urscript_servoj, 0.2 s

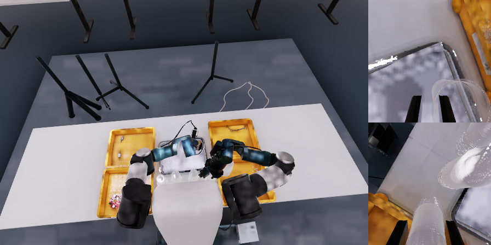R joints -43 -72 39 -138 -78 77 -141, 182 -152 194, -18 29 -94, 87 50 -1, 45. L joints -78 19 -68 -75 32 62 26, 420 -88 100, 42 -23 -88, -32 -94 10, 20. Camera -145 6 1334, 52 -2 -85, -9 -100 -2
servoj([-0.7571, -1.2499, 0.6778, -2.4115, -1.3674, 1.3526, -2.4524]) # right
rq_move(17) # right
servoj([-1.3529, 0.3266, -1.1857, -1.3100, 0.5630, 1.0895, 0.4601]) # left
rq_move(151) # left

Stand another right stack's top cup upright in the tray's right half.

servoj([-0.7797, -1.2725, 0.6459, -2.4371, -1.4141, 1.3677, -2.4345]) # right
rq_move(29) # right
servoj([-1.3688, 0.3427, -1.1723, -1.3544, 0.5763, 1.1277, 0.4523]) # left
rq_move(147) # left
